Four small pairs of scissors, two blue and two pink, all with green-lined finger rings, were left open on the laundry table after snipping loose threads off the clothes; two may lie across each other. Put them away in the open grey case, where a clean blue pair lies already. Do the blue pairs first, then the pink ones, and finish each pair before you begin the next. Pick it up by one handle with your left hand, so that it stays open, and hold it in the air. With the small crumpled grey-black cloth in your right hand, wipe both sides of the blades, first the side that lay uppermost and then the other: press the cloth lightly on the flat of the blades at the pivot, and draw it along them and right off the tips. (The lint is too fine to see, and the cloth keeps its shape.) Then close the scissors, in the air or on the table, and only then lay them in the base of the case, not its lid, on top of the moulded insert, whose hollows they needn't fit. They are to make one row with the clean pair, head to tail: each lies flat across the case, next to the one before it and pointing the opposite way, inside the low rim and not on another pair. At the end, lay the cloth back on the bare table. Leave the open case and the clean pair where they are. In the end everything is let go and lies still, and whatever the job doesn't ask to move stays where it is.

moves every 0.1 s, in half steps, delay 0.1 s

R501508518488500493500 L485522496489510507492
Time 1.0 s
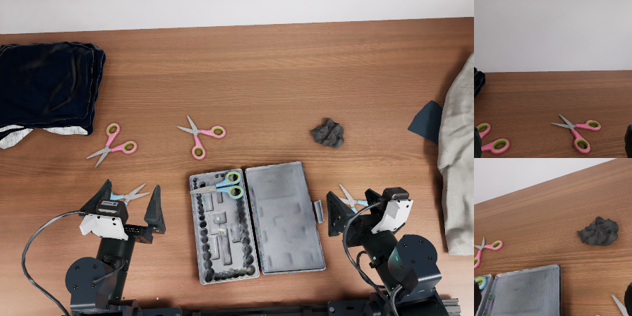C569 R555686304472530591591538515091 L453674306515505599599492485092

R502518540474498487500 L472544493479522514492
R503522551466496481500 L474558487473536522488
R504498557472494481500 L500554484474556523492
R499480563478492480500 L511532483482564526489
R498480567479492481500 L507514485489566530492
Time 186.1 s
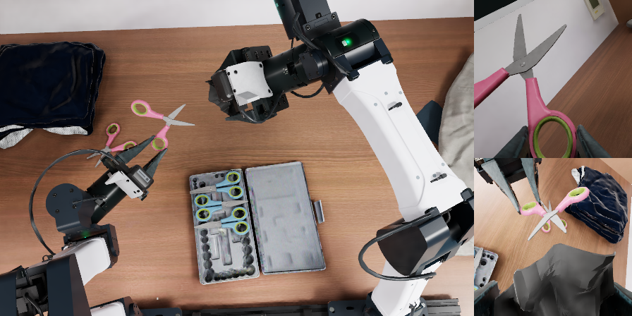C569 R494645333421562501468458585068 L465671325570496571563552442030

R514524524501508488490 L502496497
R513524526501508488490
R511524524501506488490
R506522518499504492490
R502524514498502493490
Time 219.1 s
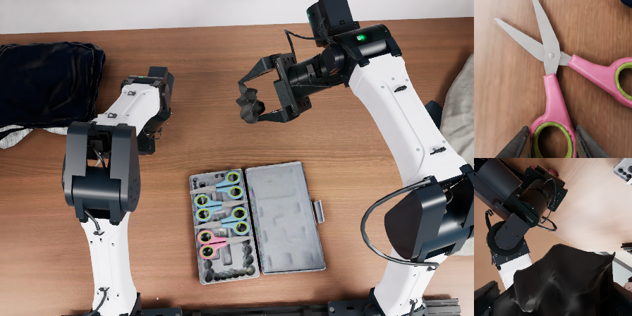C569 R506660340419559497534543416068 L433723344446584493488501599029

L504502498
L504502498
L504504498
L504504498
L504504498
L504502498
L504502498
L504504498
L505476507507500498490
L504450514515500497490
L509428517518506496490
L514408524522512497490
L525396527521526499490
L534396522514536501490
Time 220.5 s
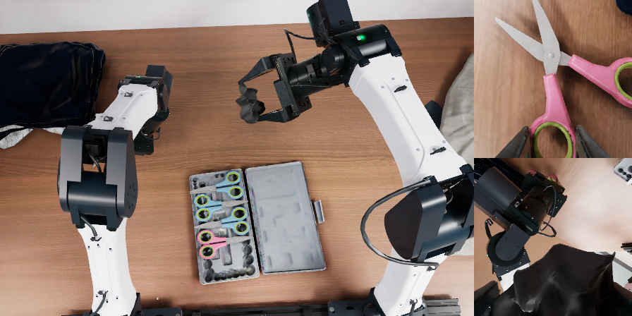C569 R506660340419559497534543416068 L433717343448585496491499600029

L544404515509546502490
L550410511506552502490
L549410508505554504490
L548408507505554504490
L549408508506554502490
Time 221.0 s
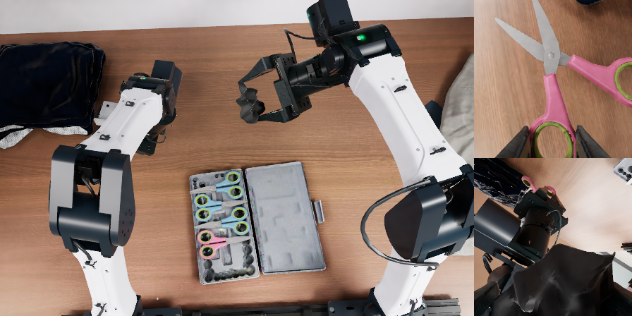C569 R506660340419559497534543416068 L441706341449586509522502598029

L551408507506554502490
L551410507506554502490
L552412502504554501490
L536428506483580512490
L524446509463604524490
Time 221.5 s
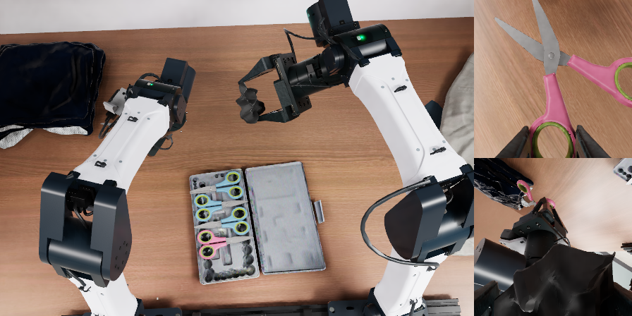C569 R506660340419559497534543416068 L450695340454586522554507584029

L514460508449626536490
L513464510441636540490
L511464509438642543490
L513462510437644542490
L518460509465620531490
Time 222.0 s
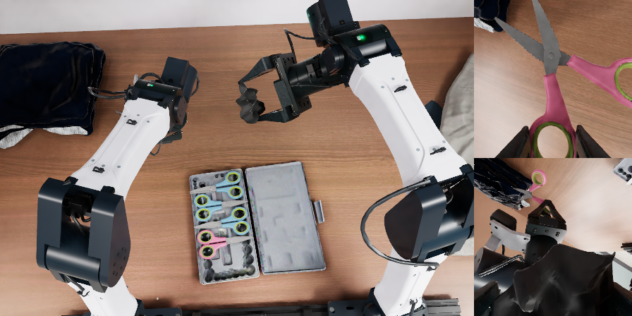C569 R506660340419559497534543416068 L450695340455586523589541520029

L525456510494596518490
L531450506514576508490
L535444507520568503490
L536448506523562500490
L536454506523560500490
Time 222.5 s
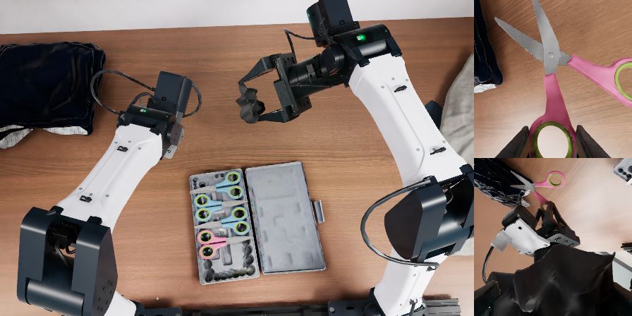C569 R506660340419559497534543416068 L452694340464584542581550470029

L536456503522558497490
L536454503522558497490
L538454504524558496490
L535454507527556495490
L533454506527556495490
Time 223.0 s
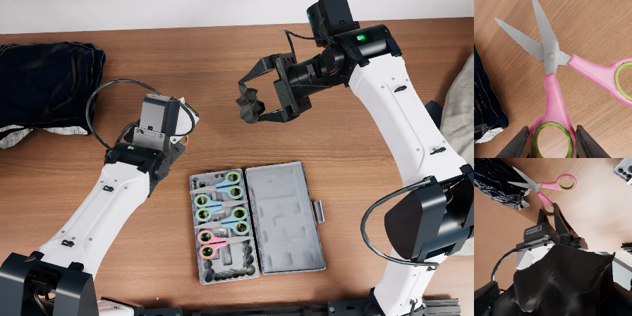C569 R506660340419559497534543416068 L457692340483578561567554450029

L535454504525558494490
L538452504525558494490
L540452504528558494490
L543450503529560492490
L543450503529560492490
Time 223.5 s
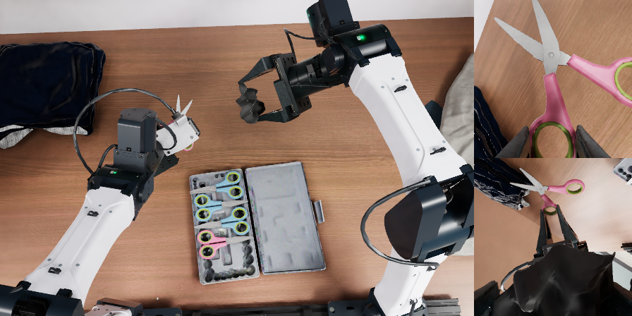C569 R506660340419559497534543416068 L461690340507570571550559437029

L543448503529560492490
L547448502531562494490
L546446500532562492490
L547444499532562492490
L547446496532562492490
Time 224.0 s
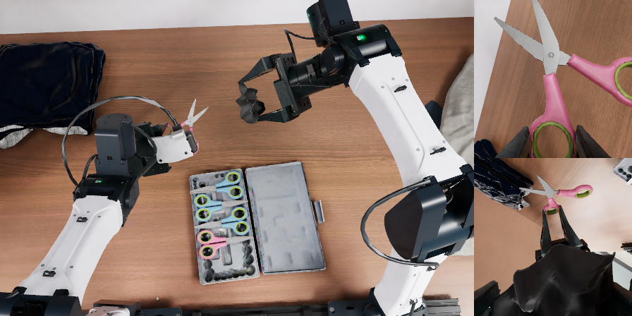C569 R506660340419559497534543416068 L465688340536560572528567431029

L548452497532562492490
R507494472500502500490 L545460495529560492490
R515490446499504502490 L543462493526558493490
R517486440 L537456499526548493490
R506484441499508504490 L536448503529548492490
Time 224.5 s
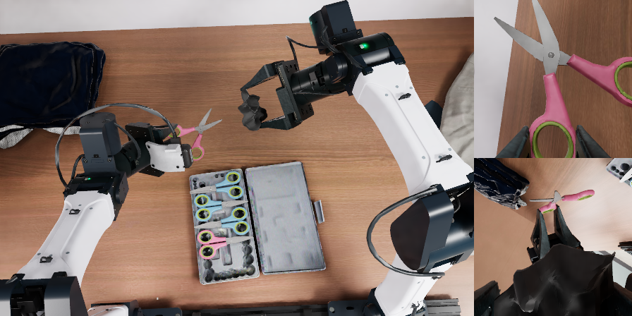C569 R508659334419559498533543416068 L471688337559551562508573432029

R494498449499510504490 L533440506532548492490
R492510455493508502490 L527438511529540492490
R482516468492506501490 L524440509526534493490
R475522480492504501490 L520444510523530493490
R472524483491504498490 L517446511522526495490
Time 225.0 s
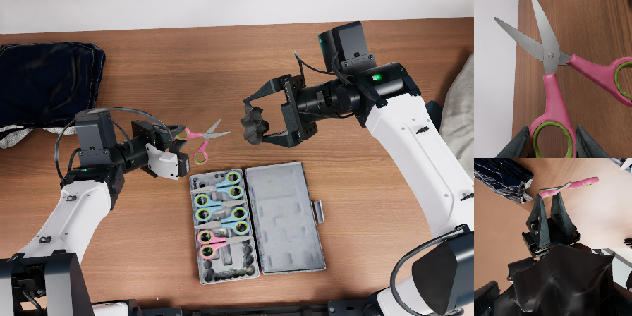C569 R507658329417555504528547416068 L474686336572545553498578437029

R477522484491504498490 L516448512522522495490
R480518487494504498490 L513448513521518493490
R483516486 L512450514518516494490
R481516485 L510450513517516495490
R481516485497502500490 L510450513517516495490
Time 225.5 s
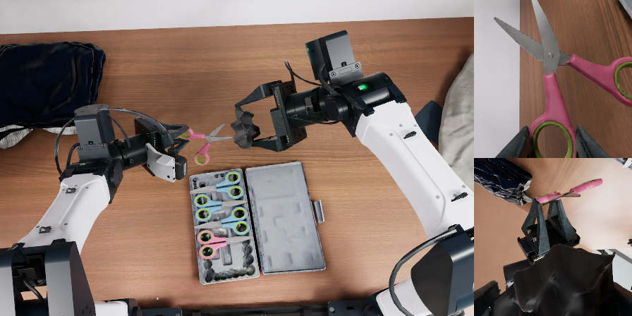C569 R503662329417555504526545415068 L476685336578541547492581441029

R486512486 L509452515517514495490
R491510485 L506454515515510494490
R493504487 L506454515514506496490
R493504487 L503454515512506494490
R493504487 L503456515511504496490
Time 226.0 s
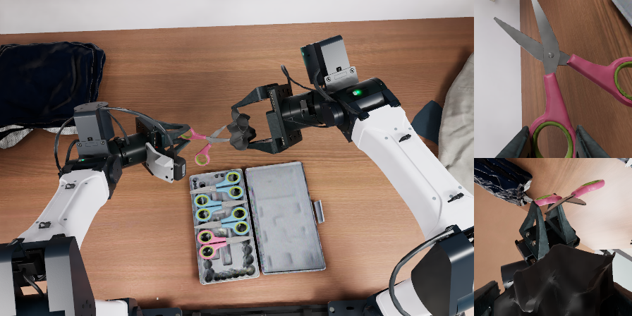C569 R502663328416555505524545414068 L476684336580540545490582444029

R494504488 L504464511508504496490
R495502491 L503478505
R498502496 L502488501
L502492501
L500496500
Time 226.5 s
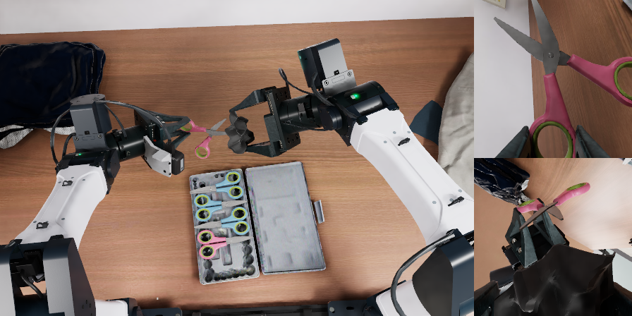C569 R501663327417555504525544414068 L477680338582537544491585447029

L500496500
hold
hold
hold
hold
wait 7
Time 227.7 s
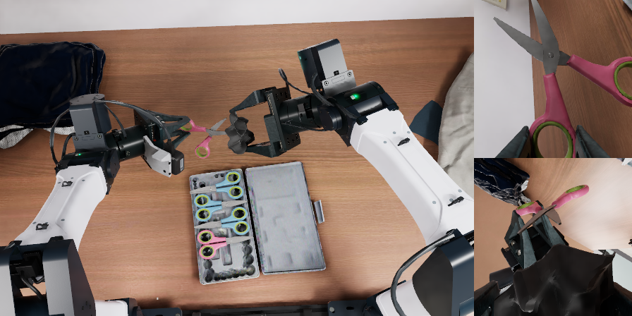C569 R501664327417555504525544414068 L477680338582536545491585447029

hold
R494476495494492508490
R487452490485484516490
R465460496483478525490
R445484508486476530490
R437532506484480523490
R435548502486484517490
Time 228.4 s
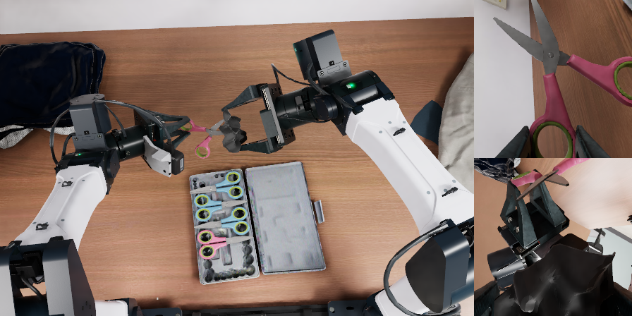C569 R495660326411546492529542414068 L477680338582536545491585447029

R448548498484490510490
R464558497480494502490
R473558505482498501490
R477556507486498499490
R481552505486498499490
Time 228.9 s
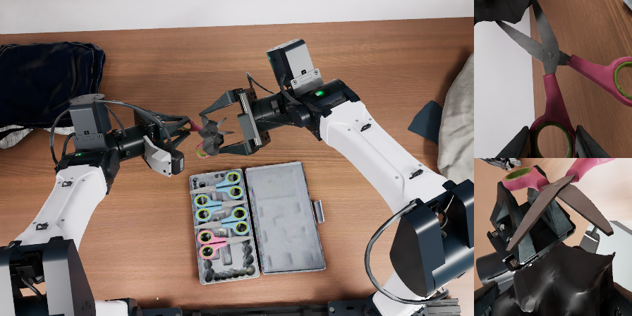C569 R487666326410541488530542415068 L477680338582536545491585447029

R486546504487500497490
R495540506487500497490
R500538510487500497490
R502538517490500497490
R505536519491500498490
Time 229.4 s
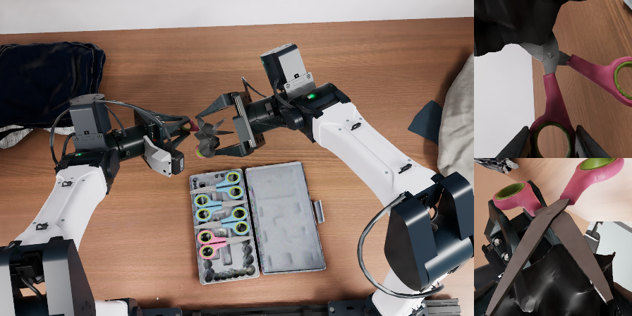C569 R485670327410541487531540414068 L477680338582536545491585447029

R507530523493500499490
R507524521494498501490
R506518518
R505512519
R505506519
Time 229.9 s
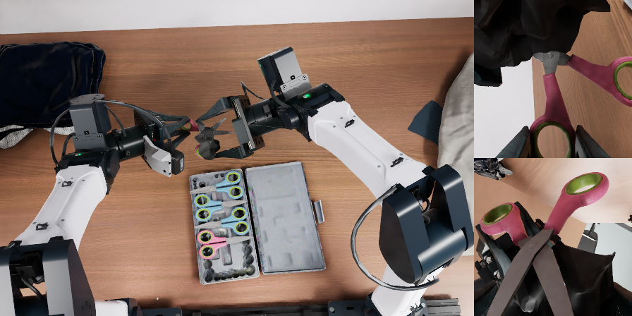C569 R485673327410542485532537413068 L477680338582537545491585447029

R505504519
R505506519
R503504515
R503502510
R503502510
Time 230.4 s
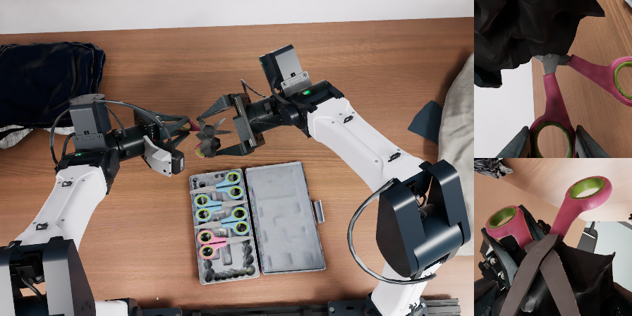C569 R485673328410540484532537413068 L476680338581537545491584447029

R502502507
R502502507
R503504505
R502504504
R502504504
R502504504
R502504504
R502504504
R502504504
R502504504
R500504503
R500504503
hold
R503500502
R508498503
R513492506
R518488506
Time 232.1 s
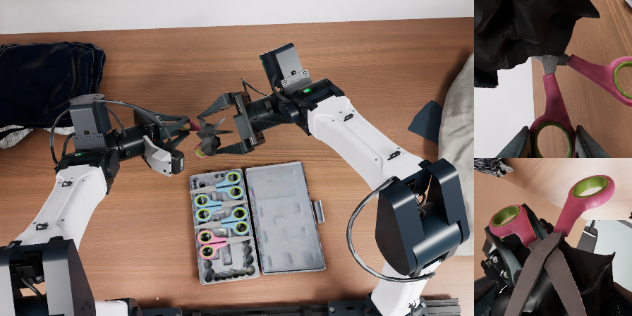C569 R486673329410540484532537413068 L476680338581537545491584447029

R524482509
R528478509
R533472513
R537470514507502501490
R537466514509502502490
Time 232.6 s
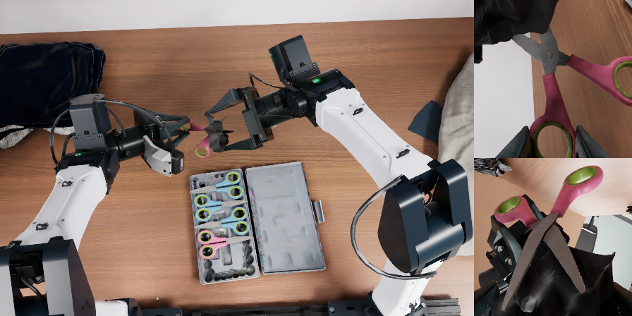C569 R491669329410540482532533411068 L476680338581537545491584447029

R537464511509500502490
R537460511509500502490
R535458510510500503490
R528462500508496503490
R520462488505492507490 L495506506502496504490
